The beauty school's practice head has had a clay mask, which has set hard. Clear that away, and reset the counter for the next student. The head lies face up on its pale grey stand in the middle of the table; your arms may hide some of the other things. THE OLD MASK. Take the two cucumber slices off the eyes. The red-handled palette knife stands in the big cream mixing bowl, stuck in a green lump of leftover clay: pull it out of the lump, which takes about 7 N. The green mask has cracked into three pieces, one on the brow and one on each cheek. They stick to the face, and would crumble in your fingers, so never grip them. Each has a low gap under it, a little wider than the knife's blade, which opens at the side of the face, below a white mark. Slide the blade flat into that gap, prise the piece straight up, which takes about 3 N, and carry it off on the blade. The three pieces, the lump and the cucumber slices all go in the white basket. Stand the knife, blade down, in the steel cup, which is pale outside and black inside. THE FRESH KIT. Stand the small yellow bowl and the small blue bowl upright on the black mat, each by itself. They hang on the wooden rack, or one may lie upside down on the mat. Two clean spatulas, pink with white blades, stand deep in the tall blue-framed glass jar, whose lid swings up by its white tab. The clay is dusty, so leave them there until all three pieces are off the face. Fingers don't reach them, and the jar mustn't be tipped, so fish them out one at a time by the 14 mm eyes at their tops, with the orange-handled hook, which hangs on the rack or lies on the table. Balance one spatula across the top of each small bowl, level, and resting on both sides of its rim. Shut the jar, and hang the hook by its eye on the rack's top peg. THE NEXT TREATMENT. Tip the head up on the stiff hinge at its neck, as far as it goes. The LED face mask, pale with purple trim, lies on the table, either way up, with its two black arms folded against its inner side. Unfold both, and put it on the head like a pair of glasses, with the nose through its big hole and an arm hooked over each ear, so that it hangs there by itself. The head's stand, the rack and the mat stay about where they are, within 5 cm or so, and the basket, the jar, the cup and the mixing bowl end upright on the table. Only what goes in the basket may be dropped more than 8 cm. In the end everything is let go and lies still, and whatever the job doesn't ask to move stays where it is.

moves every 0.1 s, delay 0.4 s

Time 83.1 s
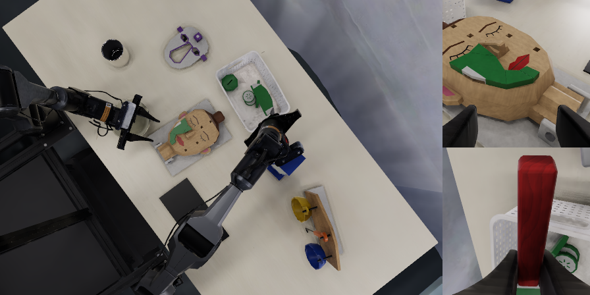C587 R539758278525589538423542452013 L457771273585545472469499405052

R500484506490487479490
R498483506490487478490
R498483506490487478490
R497482506490487478490
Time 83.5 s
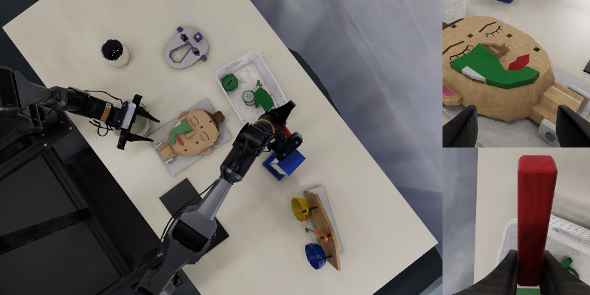C587 R541756279542586530442550436013 L457771273585545472469499405052

R497482506490488478490
R497482506490488478490
R497482506491488479490
R497482507491488479490
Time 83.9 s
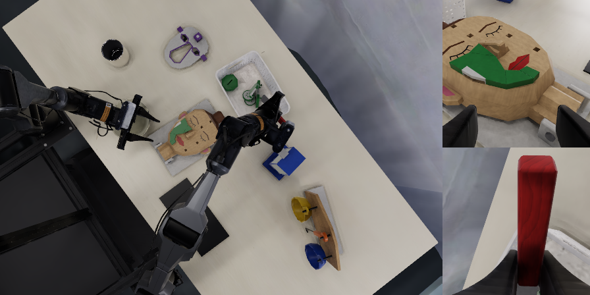C587 R541754281556578527464553423013 L457771273585545472469499405052

R497481507491488479490
R498484504494492485490
R499487501497496492490
R501490499500499496490
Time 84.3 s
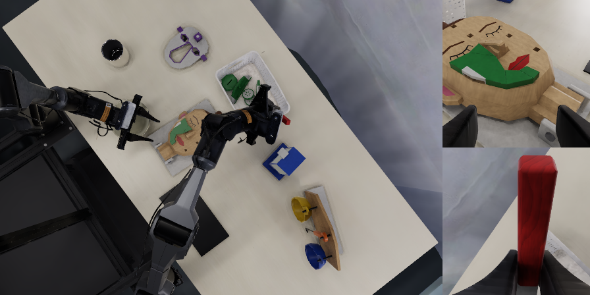C587 R540751283569567527487549414013 L457771273585545472469499405052

R501491497
R501492497
R500492498
R500493499
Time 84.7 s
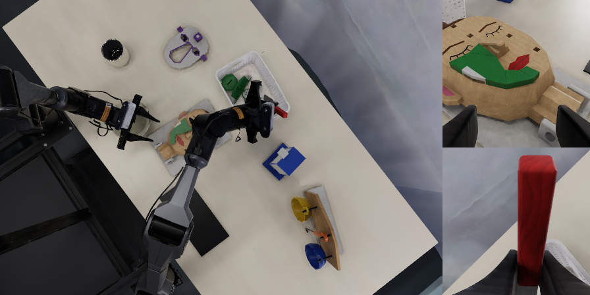C587 R540749284574560529499544410013 L457771273585545472469499405052

R500496499
hold
hold
hold
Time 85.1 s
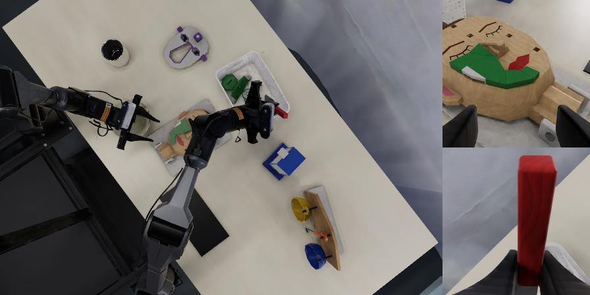C587 R540747284575559529499545411013 L457771273585545472469499405052

hold
R493496502498493501490 L500501500500500500487
R485492504496487501490 L500500500500500500487
R477488506494481500490 L500500500500500500494
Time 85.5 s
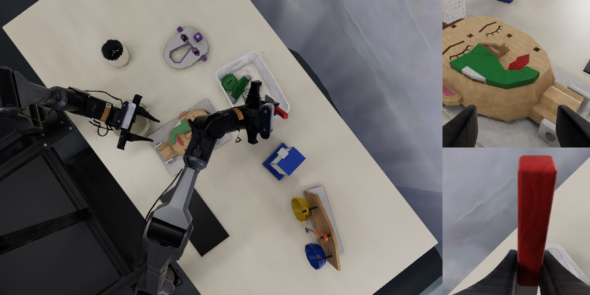C587 R540747284575559529499545411013 L457771273585545472469499405052

R472487507494478500490
R468486507495476500490 L505499505504498499500
R467485506496476499490 L509497511508497498500
R466483505497476498490 L517492521515495498500
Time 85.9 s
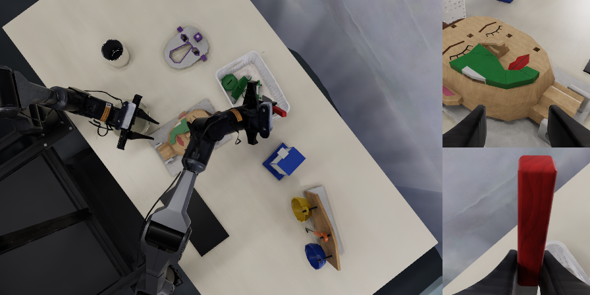C587 R538745284573560534507542410013 L457771273585545472469499405040

R466482504497476496490 L524486528520493497500
R465481503499476495490 L527480532522492497500
R465480501500476494490 L525478533521492498500
R465478500501477492490 L523474530520492500500
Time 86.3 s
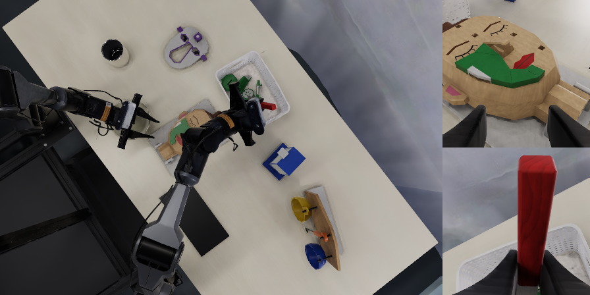C587 R529738285562561550535536413013 L458771276585547477471506405040

R465476498502477491490 L520470527519492501500
R466474496503479489490 L514466523517492503500
R468474493505480487490 L509463520516493504500
R469475491506481486490 L503463506511498506500
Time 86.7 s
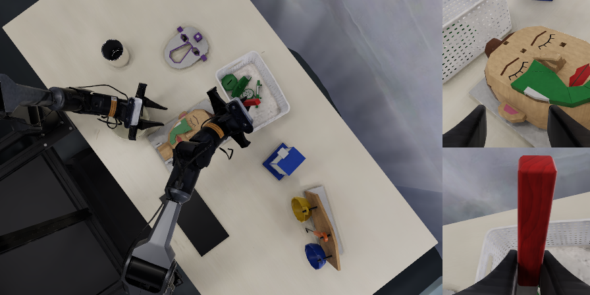C587 R520732286552559562556531423013 L465766285588548493478528407040

R469476490506481485490 L499462493507502506500
R469478489506481484490 L494464481502506506500
R469478487507481483490 L492465475501509505500
R468479485508482484490 L489467473500510505500
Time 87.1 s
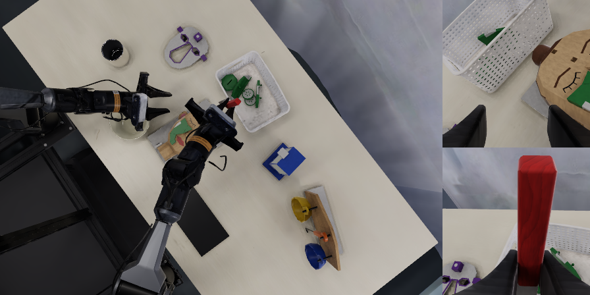C587 R511724284543551575576524440013 L469755292586550510483547413040

R467480484508483484490 L488468472499511504500
R466481482509484484490 L488469469498512503500
R466482480509484484490 L488469466497514502500
R467483478509485483490 L486470465496515501500
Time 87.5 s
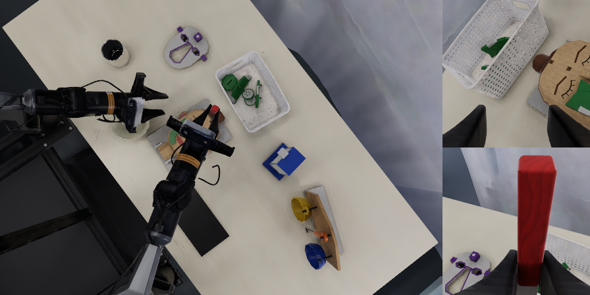C587 R500716279533538587592508462013 L467743287583555506472550418040

R467484478510486483490 L485471465497516500500
R467486477510486483490 L482472465497516500500
R467487476510487484490 L480472465497516500500
R467492476509487487490 L478472465497516501500
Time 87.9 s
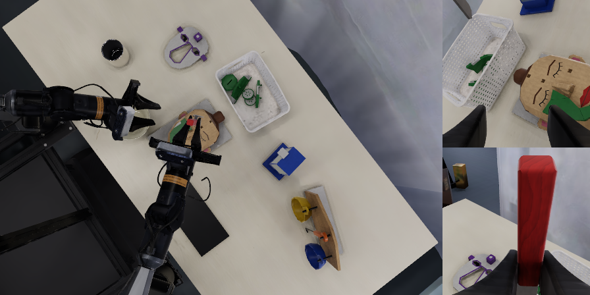C587 R490710272522525594598494479013 L463734278581558494460549422040

R466496477508486488490 L477473465498516501500
R465502479506485491490 L476473465498517501500
R464505479504485492490 L476473466498517500500
R464508479503485494490 L476472466497517500500
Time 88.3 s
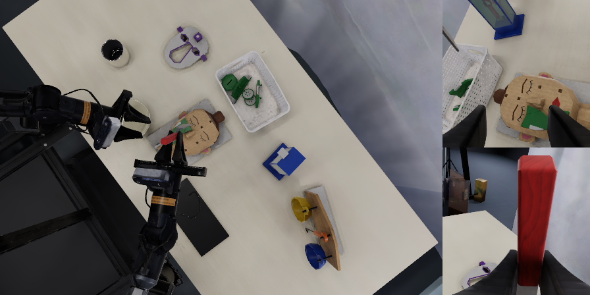C587 R480706265512514598597478491013 L457727269579558481448548429040

R465510479502485495490 L475472465497517500500
R465511479501485497490 L475472465497517501500
R466512479501486498490 L474472466498517501500
R469513479500487498490 L475473467498516501500
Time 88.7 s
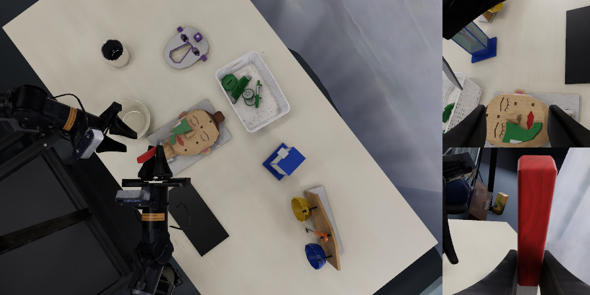C587 R467708257495508600593464508013 L449718258574558466435547440040

R473512481500488499490 L477476470498515501500
R478509485499490500490 L481480475497512501500
R482508487499492501490 L485485481497509501500
R487507490499494501490 L489488485498507500500
